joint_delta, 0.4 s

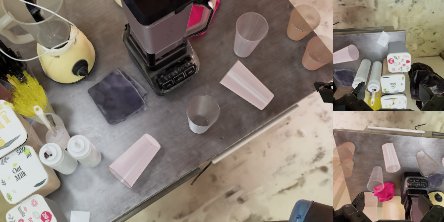R joints 43 -128 113 -96 -66 -46, 379 -357 417, 52 5 -85, -7 100 2, 87. L joints 70 -125 113 -103 -83 -13, 378 349 404, 45 -1 -90, 7 100 2, 87. Camera 303 107 1218, 23 -15 -96, -54 -84 0

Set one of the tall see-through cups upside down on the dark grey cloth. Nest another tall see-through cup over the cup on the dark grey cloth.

R395464692575881162500 L392638486522516609500
